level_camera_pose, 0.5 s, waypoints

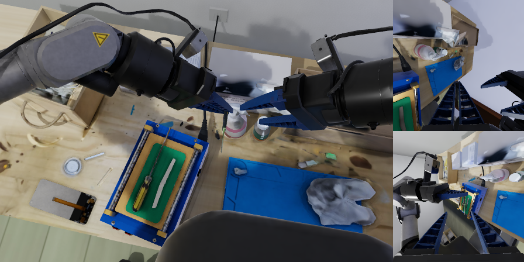R 103 525 204, -76 64 12, 63 77 -11, 59. L 57 593 241, 78 62 -13, 61 -79 -10, 7. Camera 848, 0 95 32, 100 0 0
R526631301424564512563577489059 L514648310578562487561421490007

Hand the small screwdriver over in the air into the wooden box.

R526631301425564513564576489060 L482663341554583512582450472000
